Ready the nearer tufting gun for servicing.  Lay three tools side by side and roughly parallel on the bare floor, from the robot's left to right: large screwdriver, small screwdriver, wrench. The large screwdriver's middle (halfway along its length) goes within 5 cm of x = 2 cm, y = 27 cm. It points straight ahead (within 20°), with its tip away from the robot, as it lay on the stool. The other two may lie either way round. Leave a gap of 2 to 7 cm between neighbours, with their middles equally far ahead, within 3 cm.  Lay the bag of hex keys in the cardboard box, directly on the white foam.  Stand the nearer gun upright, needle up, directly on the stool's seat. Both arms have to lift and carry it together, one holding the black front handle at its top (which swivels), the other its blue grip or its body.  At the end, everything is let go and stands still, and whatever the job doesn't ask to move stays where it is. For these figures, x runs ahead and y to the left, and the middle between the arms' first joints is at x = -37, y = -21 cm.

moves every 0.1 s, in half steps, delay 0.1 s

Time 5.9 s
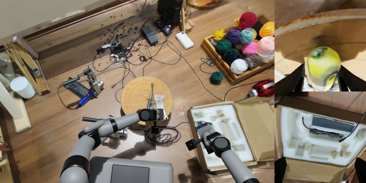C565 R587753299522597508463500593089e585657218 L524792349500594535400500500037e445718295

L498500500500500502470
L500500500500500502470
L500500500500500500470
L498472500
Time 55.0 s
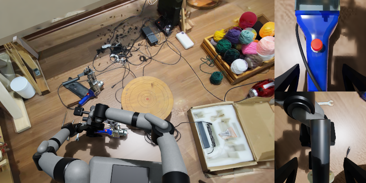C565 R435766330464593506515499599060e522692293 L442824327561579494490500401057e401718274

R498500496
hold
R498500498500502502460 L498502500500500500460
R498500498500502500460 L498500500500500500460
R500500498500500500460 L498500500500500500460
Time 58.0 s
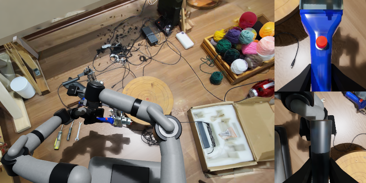C565 R445720337472596504516501599021e522659287 L451777335564577493491499400025e391688269

R570480566 L602482570501500492490
R568478566504498504490 L600480570503500494490
R568478564 L602478570501502494490
R568478564 L602480568501502494490
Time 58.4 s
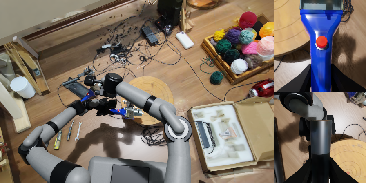C565 R461720350472596504516501599021e529657286 L467777347564576494492499400025e399696279

R568478564 L604480567501502494490e567544551
R566480565 L602480568501500492490e572542548
R563486559502496504490 L600488562501500492490
R559494555 L597494554499500492490
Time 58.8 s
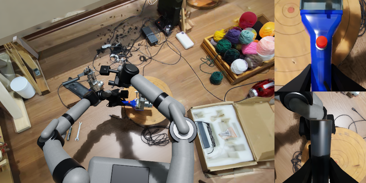C565 R475719361472596505516500599021e533657285 L481776360564577495492500400025e410703288

R533510535 L571510536501500494490
R510522517 L548524520501500494490
R488524505502496504490 L523526508
R484516501503496506490e513520507 L518518504
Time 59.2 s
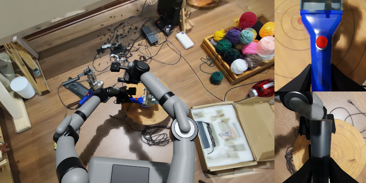C565 R486726369472596504516501599021e535661287 L491783367564577494492499400025e423709294

R488504501505498508490e520516504 L512508505502500498490
R490498505505500514490 L511502509502500502490
R496500504503500514490 L507508507503500506490
R496508500503498516490 L504512504503500508490
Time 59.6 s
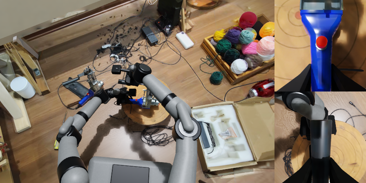C565 R487729369469595504515500599021e539665288 L491786367563577494491500400025e425711294

R492508499503498512490 L502510502
R496506500 L502508502
R498504500 L502506502
R494504499 L502504502
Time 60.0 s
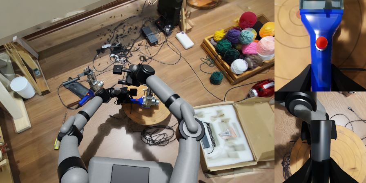C565 R486729368464593505513500599021e542666288 L491786368561579494491500400025e426710295

R494504499 L502504502
R494504501 L502504500
R496504500 L502504502
R496504500 L502504500
R496504500 L502504500
R496504500 L502504502
R496504500 L502504502
R496502500 L502504500
L502504500
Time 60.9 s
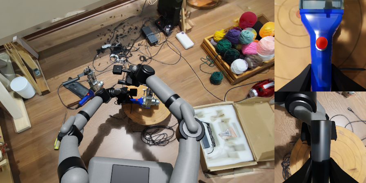C565 R486729369464593506514499599021e542666288 L491787368561579494491500400025e426710295

L502504502
L502504502
R500502500500500500540 L502504502500498500534
R500502500500500500540 L502502502500498500534
R502500500500500498537 L502502500500498500530
R502496502500500498516 L500500500500498500510
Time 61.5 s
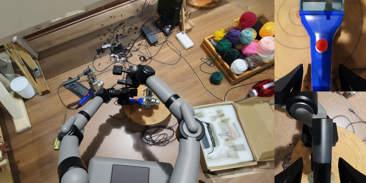C565 R485730368463593505514500599053e542666288 L492787368561579495491500400052e427710295

R502496502
R502496502
R502494502
R502494502
R508478501 L490488501
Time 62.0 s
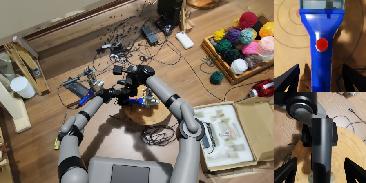C565 R485730368463593505514500599061e542666288 L492787368560580495491500400057e426710295

R516460501 L480474502
R526434500 L462462505
R536418501 L451454508
R534420501 L430452506
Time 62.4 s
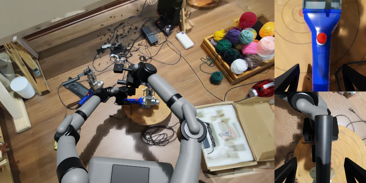C565 R488724367463593504513501599061e543663286 L488782368561579496492501400057e422708294

R528428502 L418454505
R516458501 L424462506
R508480501 L444468505
R506492501 L476478504
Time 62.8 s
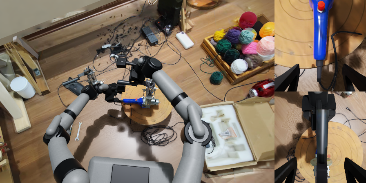C565 R491713367463593504513501599061e544658283 L474777369559580495493499400057e415703292

R506494501 L500484502
R506494501 L506490499
R506494501 L506492499
R506494501 L506492499
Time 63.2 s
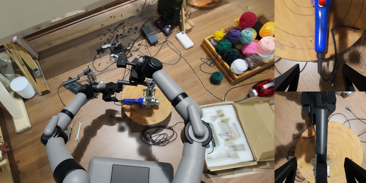C565 R491713367463593505513500599061e544658283 L470775369559580496493499400057e413701291

R504494502 L506492499
R504494502 L506492499
R504494502 L506492499
R504494502 L504492502
R504494502 L504494500
R504494502
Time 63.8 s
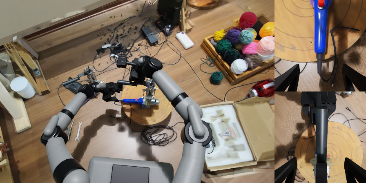C565 R491713367463593505513500599061e544658283 L471774369560580495493499400057e413701291

R504494502
R504496502
R502496500
hold
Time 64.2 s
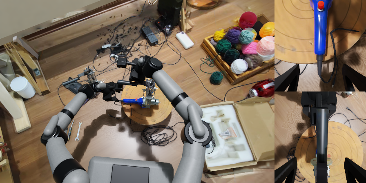C565 R492713367463593504513501599061e544658283 L471773369560580495492500400057e413701291

R502496502
R504498502
hold
hold
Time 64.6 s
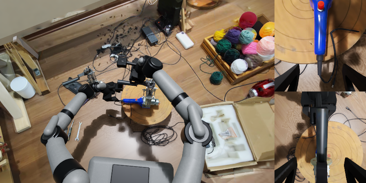C565 R492713367463593504513501599061e544658283 L471773369560580495492500400057e413701291

hold
hold
hold
hold
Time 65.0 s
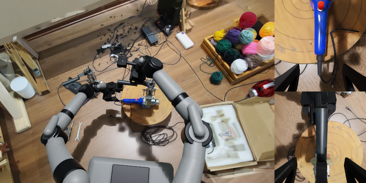C565 R492713367463593505514501599061e544658283 L471773369560580495492500400057e413701291

hold
hold
hold
hold
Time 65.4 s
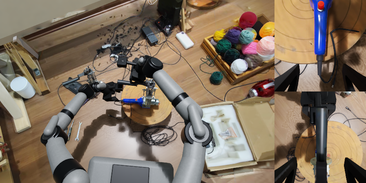C565 R492713367463593505514501599061e544657283 L471773369560580495492500400057e413701291

done
